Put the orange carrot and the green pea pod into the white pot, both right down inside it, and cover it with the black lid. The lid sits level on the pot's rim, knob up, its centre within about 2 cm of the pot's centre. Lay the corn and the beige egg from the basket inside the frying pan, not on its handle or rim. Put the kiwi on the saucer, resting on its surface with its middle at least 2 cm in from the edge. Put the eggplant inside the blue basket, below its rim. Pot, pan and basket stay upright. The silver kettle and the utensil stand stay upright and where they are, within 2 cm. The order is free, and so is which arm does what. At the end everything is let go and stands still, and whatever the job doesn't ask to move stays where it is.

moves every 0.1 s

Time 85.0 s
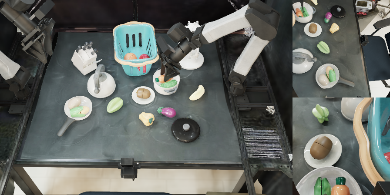C552 R517748473432568472470510595040 L415683438565572475491475404052

R505472501
R505461502
R504450503
R506447504
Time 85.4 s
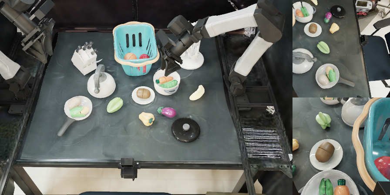C552 R517737474432568472471510595040 L415683438565572475491475404052

R512451495500499498500
R518456486500499495500
R526474462502500488500
R532490444504501482500
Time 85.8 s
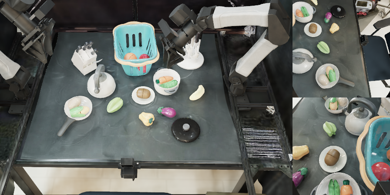C552 R520725467435571472469509595040 L415683438565572475491475404052

R537504429505503476507
R538510429507507474507
R537513433509510475505
R535515436510512477500
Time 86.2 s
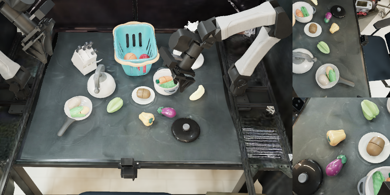C552 R531728439458587473464511593047 L415683438565572475491475404052

R534518438512515480500
R533518437513516482500
R523517450512515488500
R513517463509515493500
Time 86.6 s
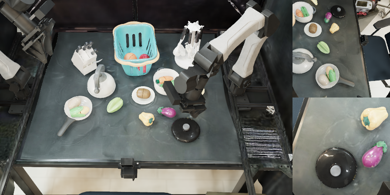C552 R542736416476596487469506595047 L415683438565572475491475404052

R503513484505513498500
R497508494503510500500
R494501498500507502500
R494498498499504502500
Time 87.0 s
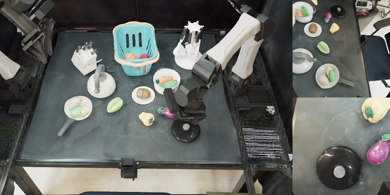C552 R543739414478597493477502597047 L415683438565572475491475404052

R495497497499502503500
R495497497499501502500
R495497497498501502500
R495497497498501502500
